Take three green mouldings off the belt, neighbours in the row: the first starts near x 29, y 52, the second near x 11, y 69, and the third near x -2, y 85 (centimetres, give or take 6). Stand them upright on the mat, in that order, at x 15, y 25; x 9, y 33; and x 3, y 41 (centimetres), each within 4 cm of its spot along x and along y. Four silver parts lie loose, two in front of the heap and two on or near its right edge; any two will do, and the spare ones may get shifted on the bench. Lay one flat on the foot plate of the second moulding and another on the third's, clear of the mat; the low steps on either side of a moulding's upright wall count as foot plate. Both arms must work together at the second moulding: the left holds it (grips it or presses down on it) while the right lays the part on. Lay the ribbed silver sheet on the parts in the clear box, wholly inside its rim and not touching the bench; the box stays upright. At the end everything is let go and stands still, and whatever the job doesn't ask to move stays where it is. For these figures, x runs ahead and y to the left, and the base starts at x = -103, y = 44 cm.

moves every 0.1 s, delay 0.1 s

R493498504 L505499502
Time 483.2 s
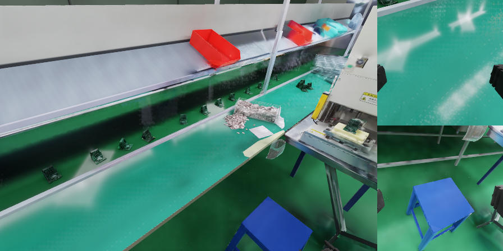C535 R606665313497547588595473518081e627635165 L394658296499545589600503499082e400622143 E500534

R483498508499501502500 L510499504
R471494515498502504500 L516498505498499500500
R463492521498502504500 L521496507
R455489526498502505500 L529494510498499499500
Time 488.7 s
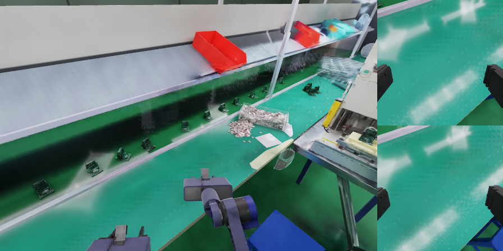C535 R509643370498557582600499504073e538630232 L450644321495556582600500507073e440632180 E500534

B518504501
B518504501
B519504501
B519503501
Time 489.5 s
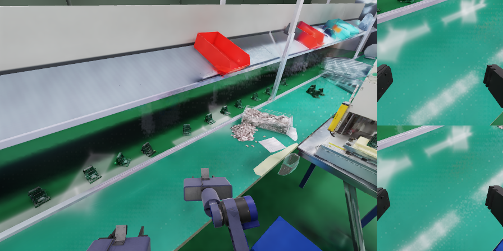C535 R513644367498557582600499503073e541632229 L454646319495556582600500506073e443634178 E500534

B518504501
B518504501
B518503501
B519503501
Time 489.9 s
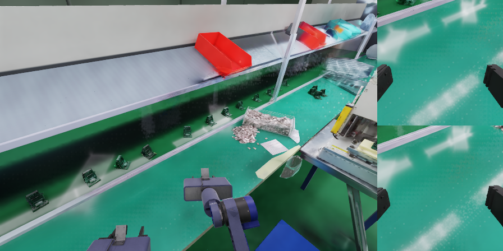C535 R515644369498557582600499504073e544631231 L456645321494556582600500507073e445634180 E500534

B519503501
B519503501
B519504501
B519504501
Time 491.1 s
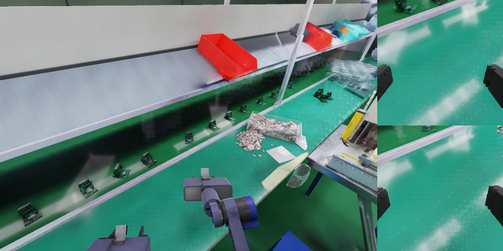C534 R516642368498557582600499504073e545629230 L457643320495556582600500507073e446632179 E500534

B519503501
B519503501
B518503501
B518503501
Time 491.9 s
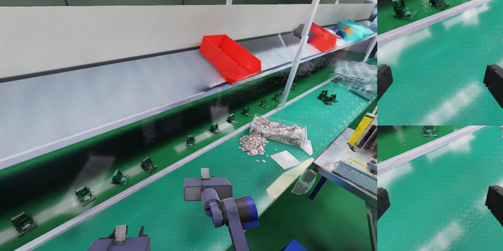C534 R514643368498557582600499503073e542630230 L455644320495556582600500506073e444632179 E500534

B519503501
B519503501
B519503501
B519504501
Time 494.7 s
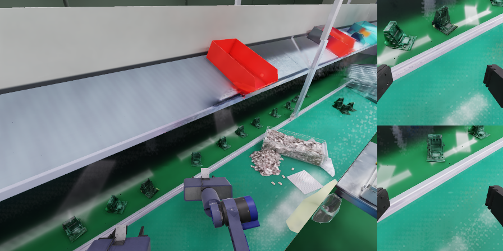C535 R515644369499557582600499503073e542631231 L455645322495556582600500506073e443634181 E500534

B519503501
B519503501
B519503501
B519503501
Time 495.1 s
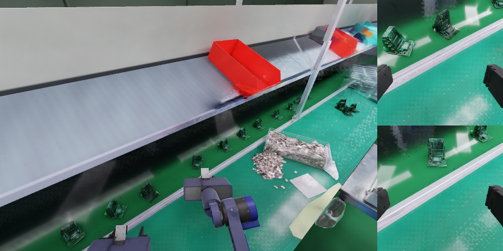C535 R512648370498557582600499503073e540635232 L452649321495556582600500506073e441637181 E500534

B519504501
B519504501
B519504501
B518503501
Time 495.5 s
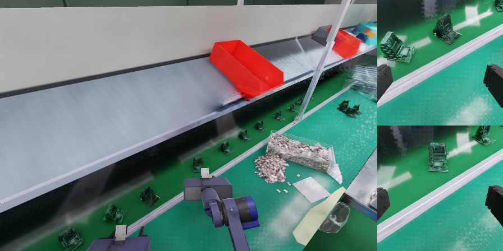C535 R513642369498557582600499503073e542629231 L454643320495556582600500506073e443632179 E500534

B518503500
B518503500
B519503501
B519504501
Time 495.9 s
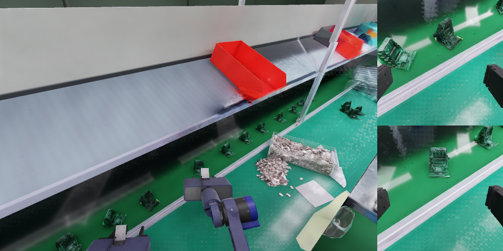C534 R513645372498557582600499503073e541632234 L454646324495556582600500506073e442635183 E500534

B519504501
B519504501
B519503501
B519503501
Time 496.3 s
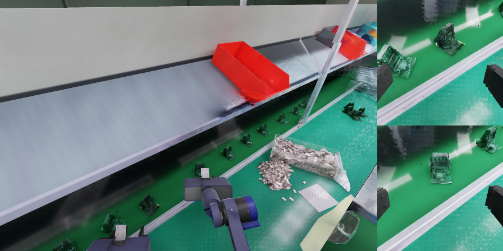C535 R513644367498557582600499503073e541631229 L454645319495556582600500506073e442634178 E500534

B519503501
B514503501
B508502500
hold
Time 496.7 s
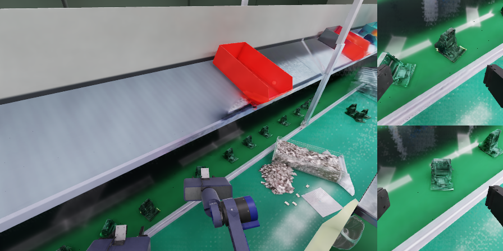C534 R517640368499557582600499502073e544628229 L457642320496556582600500505073e445630179 E500534

hold
hold
hold
E460602
E460602
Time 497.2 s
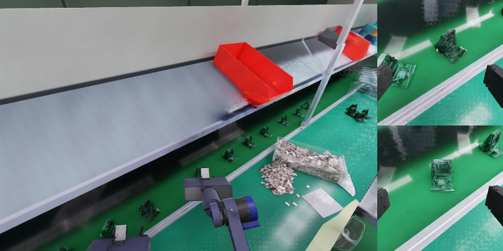C534 R517640367499557582600499502073e544628229 L458642320496556582600500505073e445630179 E497542

E486556
E499512
hold
hold
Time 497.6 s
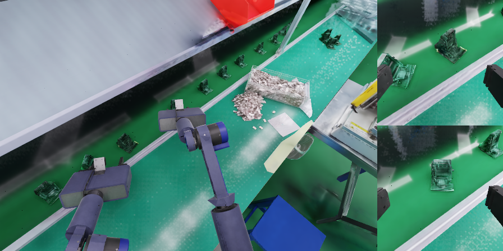C555 R500636364488557581599499515073e546623232 L448637308485556581598500518073e454625167 E492555

R499506509500501501500
R498511517500502501500
R498517528499503500500e512503533
R498523536499504500500e515502543
R500517530
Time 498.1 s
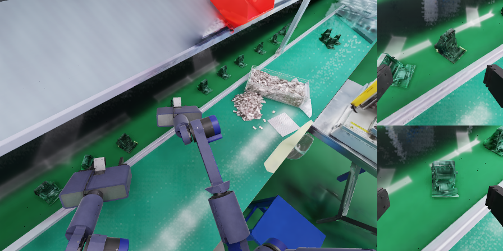C555 R499643374491558581599500511073e547622239 L448637308485556581598500518073e454625167 E492555

R499512521501501500500
R499506511
R500501502e505501507
Re505502505
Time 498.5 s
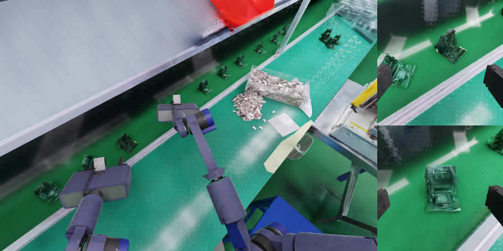C555 R499646380492557582600501510073e549622246 L448637308485556581598500518073e454625167 E492555

hold
hold
hold
R500505506
R499510511
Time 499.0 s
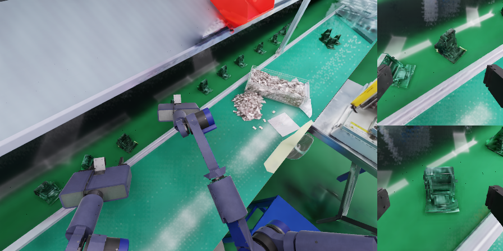C555 R498647380491557582599501510073e550622249 L448637308485556581598500518073e454625167 E492555

R499516518500499500500
R498521524500498500500e513497528
R499518523e512496528
R500514521
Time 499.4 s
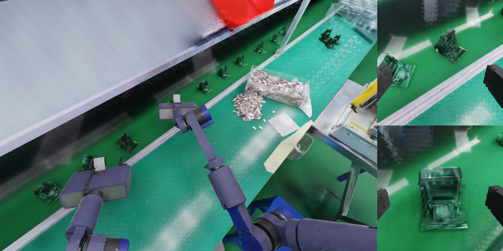C555 R498655389491558581599500511073e553620256 L448637308485556581598500518073e454625167 E492555

R498510516
R499508512
R500503506500499500460
R500500502500499500460
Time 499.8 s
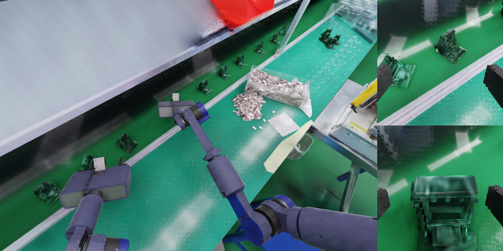C555 R496658394489558581599501512059e553618262 L448637308485556581598500518073e454625167 E492555

R500500501500500500469
R500500500500500500486
R500500500500500500489
R501500500500500500489
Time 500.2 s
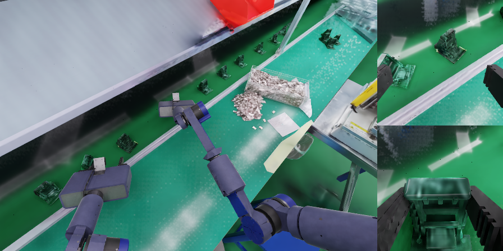C555 R497658394489557581599501512040e554618262 L448637308485556581598500518073e454625167 E492555

R500500500500500500489
R500494500
R500488500
R500482500
R501478500
R500481500
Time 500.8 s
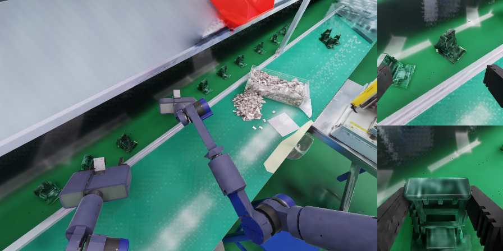C555 R498651394490557581599501512040e554618263 L448637308485556581598500518073e454625167 E492555

R499486500e504499506
R499493500e505500506
R501498501
hold
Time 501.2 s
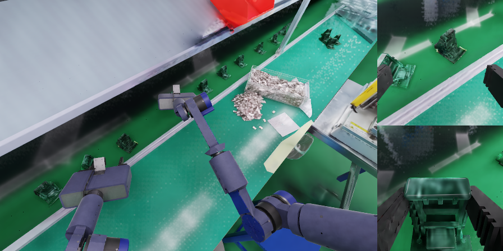C555 R497647394489557581599501512040e555618263 L448637308485556581598500518073e454625167 E492555

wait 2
R509500498
R518500496
R533501492
R545501489500501500490
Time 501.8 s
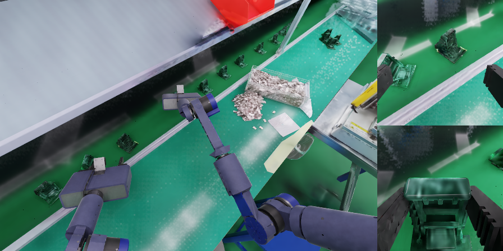C555 R505646393489557582599501513040e560622261 L447637308485556581598500519073e454625167 E492555

R554503487
R560503485
R562503485500501500490
R563503485
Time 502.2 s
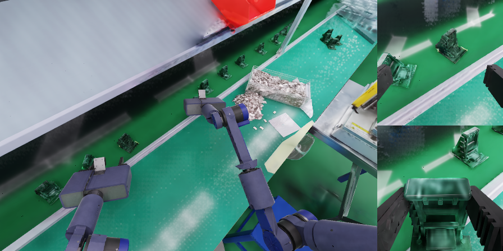C555 R529647387490557582599501511040e575633254 L448637308485556581598500518073e454625167 E492555

R563503485499501499490
R562502485e538514483
R547510489500501500490e530511482
R535520492
